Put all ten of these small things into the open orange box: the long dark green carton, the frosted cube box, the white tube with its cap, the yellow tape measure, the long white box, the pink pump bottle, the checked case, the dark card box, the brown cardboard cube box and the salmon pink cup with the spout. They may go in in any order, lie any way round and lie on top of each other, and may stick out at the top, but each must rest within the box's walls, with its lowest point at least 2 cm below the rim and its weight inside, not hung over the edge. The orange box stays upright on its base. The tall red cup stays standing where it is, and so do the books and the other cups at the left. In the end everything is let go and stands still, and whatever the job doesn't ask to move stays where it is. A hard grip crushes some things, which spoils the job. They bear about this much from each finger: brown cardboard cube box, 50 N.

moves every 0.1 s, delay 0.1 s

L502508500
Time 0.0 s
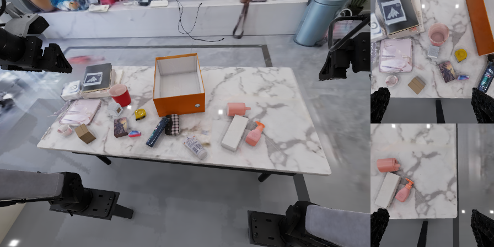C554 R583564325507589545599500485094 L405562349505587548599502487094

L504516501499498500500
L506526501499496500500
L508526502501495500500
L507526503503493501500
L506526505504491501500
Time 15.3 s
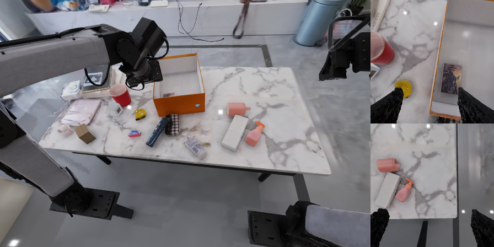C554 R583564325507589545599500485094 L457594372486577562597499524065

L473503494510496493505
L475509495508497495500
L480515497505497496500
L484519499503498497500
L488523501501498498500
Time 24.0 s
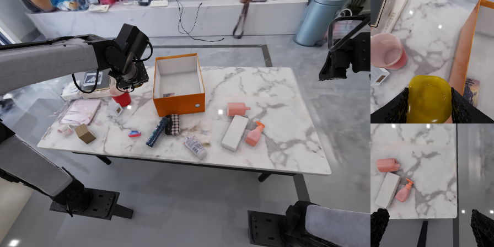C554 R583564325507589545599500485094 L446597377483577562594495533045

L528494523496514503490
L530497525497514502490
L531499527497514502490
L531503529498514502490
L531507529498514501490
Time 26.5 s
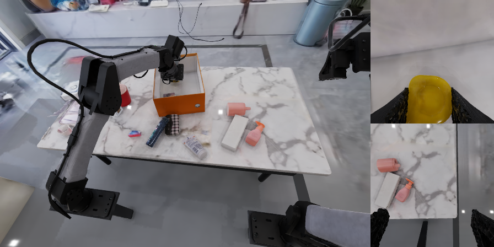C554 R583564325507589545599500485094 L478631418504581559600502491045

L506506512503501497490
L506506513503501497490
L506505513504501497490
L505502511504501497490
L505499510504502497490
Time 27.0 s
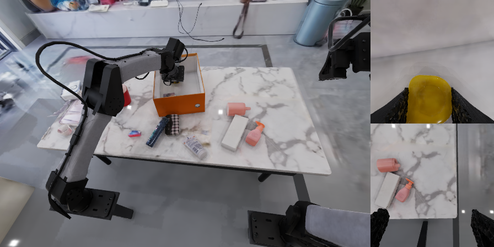C554 R583564325507589545599500485094 L478634419504581559600502491045

L505500509503502497490
L504501508503501497490
L504501507502501497490
L504501506502501498490
L503502504
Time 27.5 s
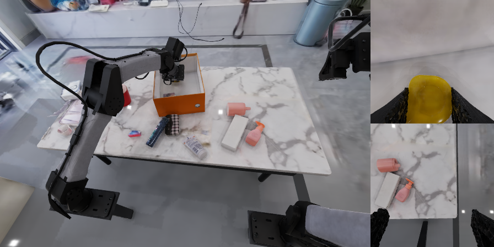C554 R583564325507589545599500485094 L479633421506579561600500491045

L503501502
L502497502
L502495502
L501495502
L501497501
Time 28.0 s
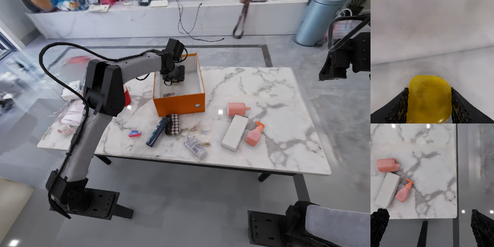C554 R583564325507589545599500485094 L479634422507579561600499490045

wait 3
L499501499
L499501499
L499501499
L499501499
hold
L499501498
L499501499
L499501499499500500514
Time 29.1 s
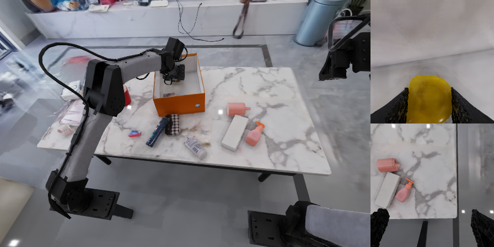C554 R583564325507589545599500485094 L480633422507579561600499490045

L499501499499500500514
L499501499499500500514
hold
hold
hold
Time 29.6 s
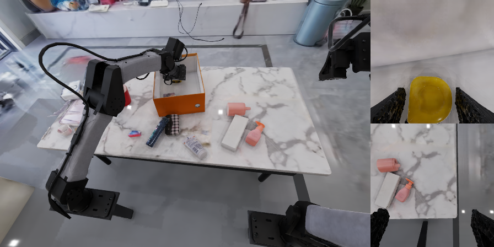C554 R583564325507589545599500485094 L480633422507579561599499490058

hold
L500492497
L500483495
L501471492
L502460490
L504448489
L505436488503500499500
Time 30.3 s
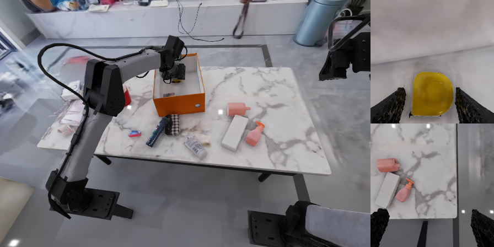C554 R583564325507589545599500485094 L479631421506581559600500490058

L504428488504501498500
L504424485505502497500
L504424481508503496500
L503428476510504495500
L501436469512505494500
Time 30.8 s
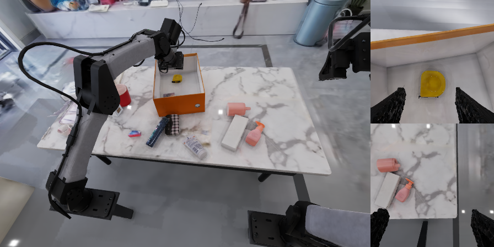C554 R583564325507589545599500485094 L478614418507579560599499489058

L501442470515506492500
L500450469516507491500
L500452470517507491500
L500456469516508491500
L500458467516508492500
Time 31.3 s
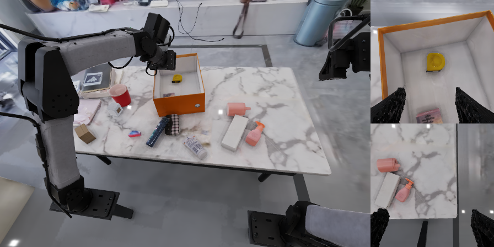C554 R583564325507589545599500485094 L473603403513575565599497484058

L499464465514509493500
L497468463512509494500
L497473462511509495500
L496477461509509495500
L496482459508509496500
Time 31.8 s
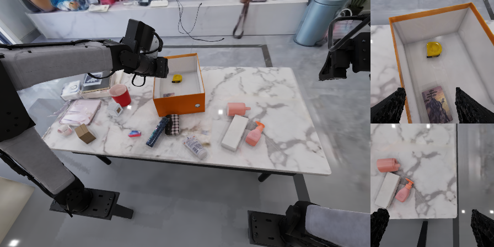C554 R583564325507589545599500485094 L468598388520570569597496476058

L495485459506509497500
L495489458505509498506
L495492458504509499506
L495497458502509499500
L494500457501509500500
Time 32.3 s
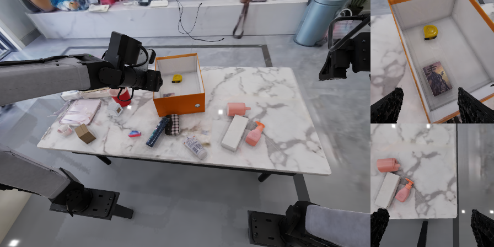C554 R583564325507589545599500485094 L463598372525570567595497467064

L494504456499509501500
L493508454497509502500
L492513453495508503500
L491518452494508504500
L491522451494507505500
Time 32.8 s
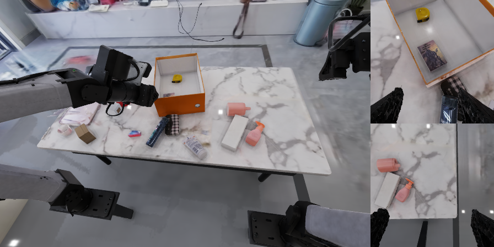C554 R583564325507589545599500485094 L460601357529572562591498460064

L491524452494507505500
L492525455495506504500
L493524461496505502500
L494519469498503501500
L496517476
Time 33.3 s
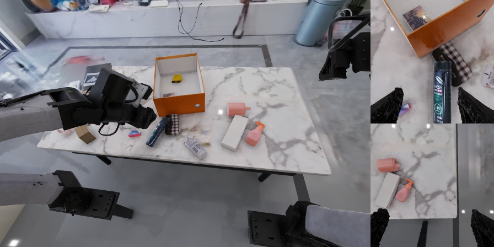C554 R583564325507589545599500485094 L459610342530579554587500451064

L497514481500500498500
L497512485
L499508489503499497500
L501501494504498496500
L501500497505498496500
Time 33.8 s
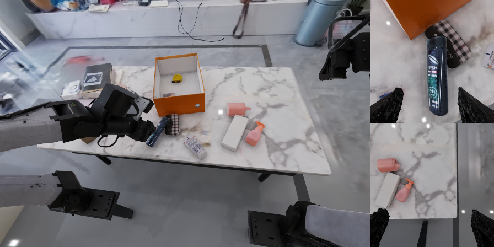C554 R583564325507589545599500485094 L458617335530582549585500448064

L501501499505497496500
L501503498504498496500
L501504497504498496500
L501504497504498496500
L501502498504498497500
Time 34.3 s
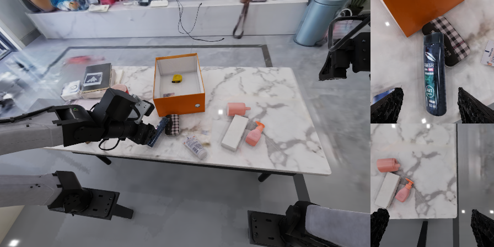C554 R583564325507589545599500485094 L458619333531581549585500447064

L501499500504497497500
L500497501504497497500
L500498501504497497500
L500498501504497497500
L500498501503497497500
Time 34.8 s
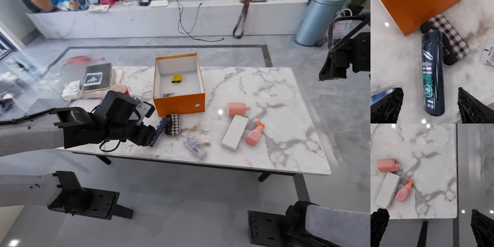C554 R583564325507589545599500485094 L459620333531581550585500447064

L499498500503498497500
L499497501502498498500
L500497500
hold
hold
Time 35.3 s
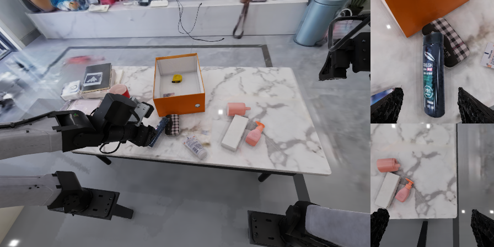C554 R583564325507589545599500485094 L459619333532579552586499449064

hold
hold
L502509499500499500500
L503518498
L504526500500498500500
L503529503
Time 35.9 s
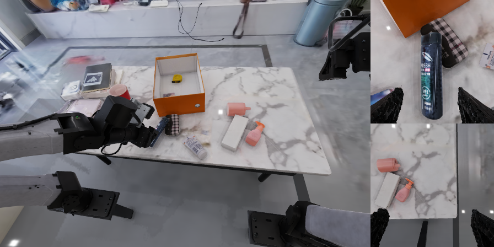C554 R583564325507589545599500485094 L459621332532578553586499449064

L504524505
L504516506
L504513506
L503512505
L501514504
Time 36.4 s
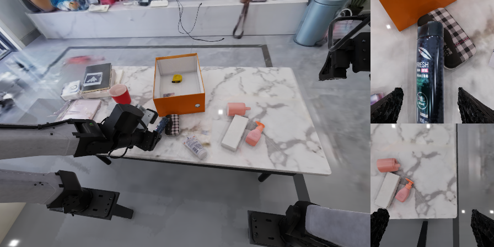C554 R583564325507589545599500485094 L461628334532578554587499451064

L500515503
L499515502
L500516502
L499513501
L498511501
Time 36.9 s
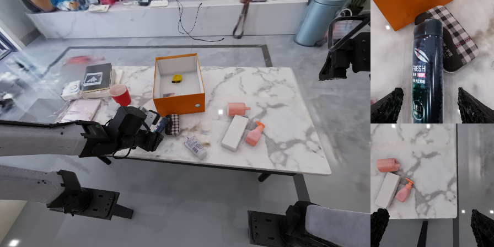C554 R583564325507589545599500485094 L462632335532578554587498451064

L497508500
L497508500498500503500
L496509499498499503500
L496509499498499503500
L497507499
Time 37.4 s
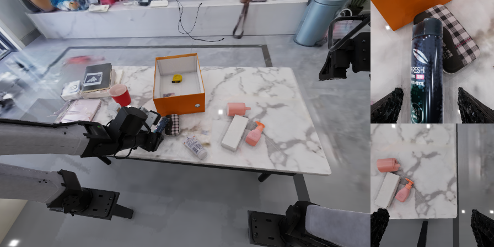C554 R583564325507589545599500485094 L462632335532578554587498451064

L498504500
L498502500
hold
hold
hold
L499501500500500500460
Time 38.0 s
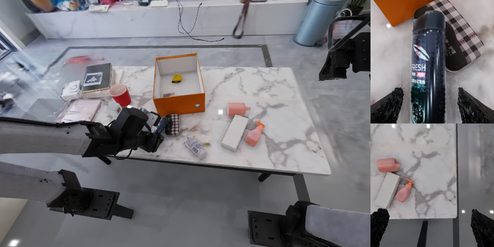C554 R583564325507589545599500485094 L462633335531579554587499451064

L499501500500500500460
L499501500500500500460
L500501499499500500467
L500501499499500500467
L500501499499500500467
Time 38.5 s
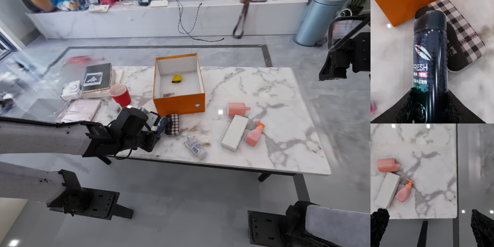C554 R583564325507589545599500485094 L461633335531579554587499451033

L501492497500499501490
L503483495500498501490
L505471493500495502490
L508459493501493503490
L512447498504490501490
L510444501506487500490
L507446504507485500490
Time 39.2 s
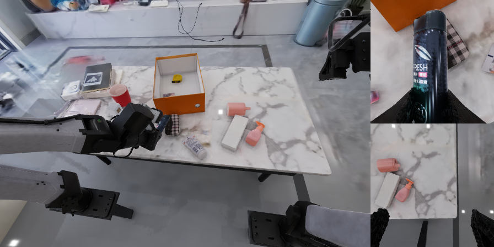C554 R583564325507589545599500485094 L465625332525580555590502456033

L505448507508483500490
L506448513509482500490
L507451518509481500490
L507457522507481502490
L507460524507481503490
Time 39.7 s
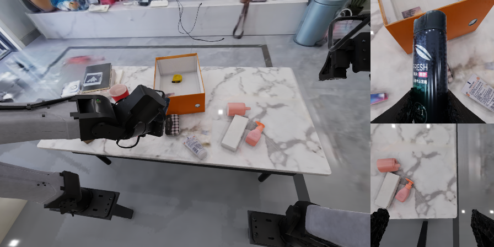C554 R583564325507589545599500485094 L471608337516575565596502474033

L506463527506482504490
L505464530505482505490
L503468533503482506490
L500471536502482507490
L495476538502483509490
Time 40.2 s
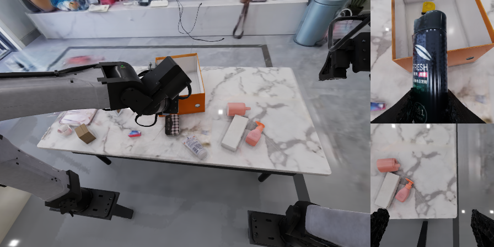C554 R583564325507589545599500485094 L478597349501572569600504494033

L493479537501484510490
L491483537501486510490
L490486538501487510490
L487490538501489509490
L487493538501491509490
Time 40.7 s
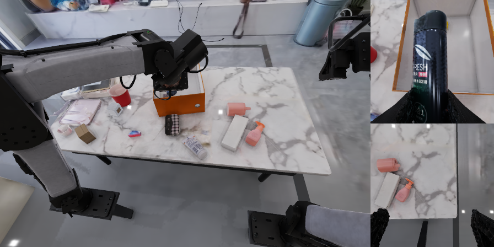C554 R583564325507589545599500485094 L480593366485572567599510512033

L486496537502494508490
L487498537502497508490
L488501537502499508490
L490503539502501507490
L492506540502502506490
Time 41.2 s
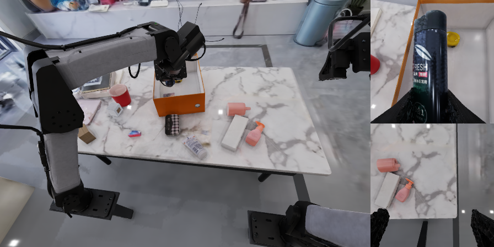C554 R583564325507589545599500485094 L476597381475572565597514521033

L494507540502503505490
L496510539501503505490
L498513536500504504490
L499518533498504504490
L499521530496504505490
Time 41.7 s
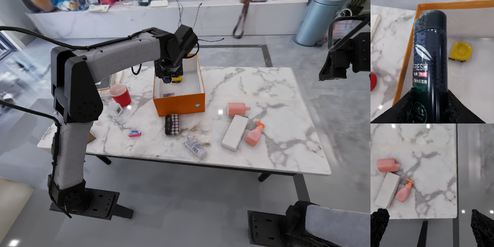C554 R583564325507589545599500485094 L471606395470572563595521521033

L499524526495504505490
L498527522494504505490
L497529516494504505490
L498526513495503504490
L499518510497503503490
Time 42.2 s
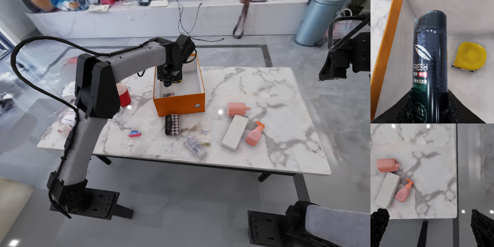C554 R583564325507589545599500485094 L468620404467575557594527519033

L501512511499503501490
L502507511501503500490
L503506511502503500490
L502507510501503500490
L502508506
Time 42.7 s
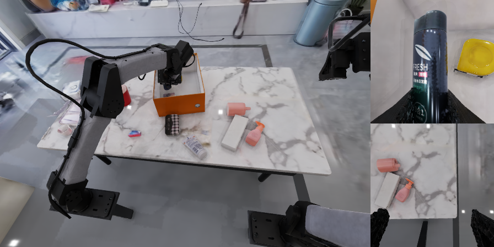C554 R583564325507589545599500485094 L467626407467576556594528518033

L501510503499503502490
L500511503499502502490
L500512503499502502490
L499513503499502502490
L499512503499502502490
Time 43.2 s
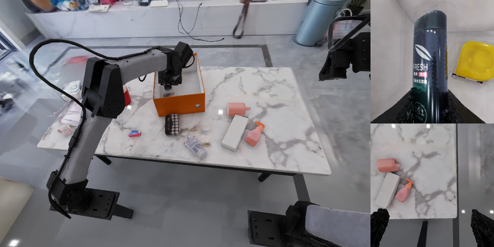C554 R583564325507589545599500485094 L467629409468576557595527518033

L500509502499502502490
L501506502499502502490
L501504501499502502490
L501504501499503502490
L501503501499502502490
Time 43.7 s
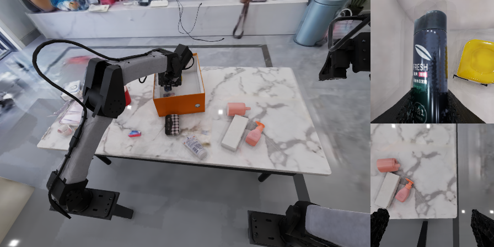C554 R583564325507589545599500485094 L467631409468576557595527518033

L501502500499502502490
L500502500499502502490
hold
hold
hold
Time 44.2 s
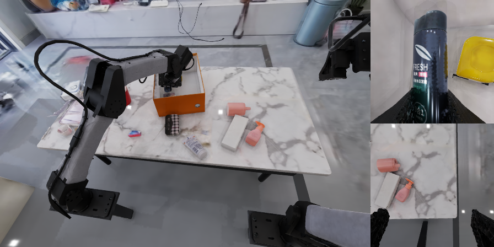C554 R583564325507589545599500485094 L467632409468576557595529516033

hold
hold
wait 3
L501499501500500500514
L500499501500500500512
L501498501500500500511
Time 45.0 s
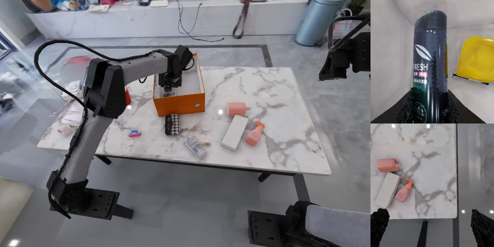C554 R583564325507589545599500485094 L467632409468576557595529515038

L500499500
hold
L499503498
L500495495
L502486493
L504474489
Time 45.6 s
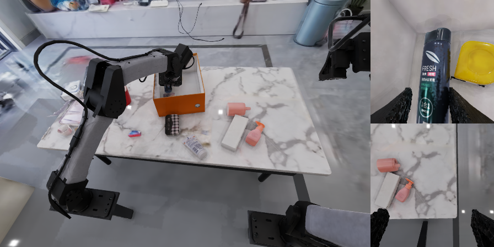C554 R583564325507589545599500485094 L467631410468575557595528516044

L505464487
L504458483
L506452480
L507448478502499499500
L505444478504498498500
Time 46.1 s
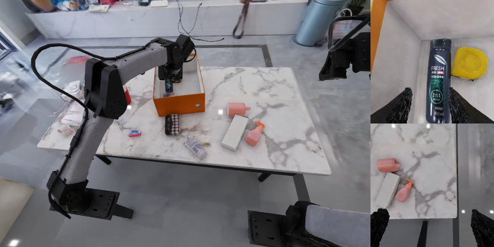C554 R583564325507589545599500485094 L470621408469576557595528514044

L503443474505497497500
L503436472508497496500
L504434468509498494500
L503439463508498493500
L502451458506499492500
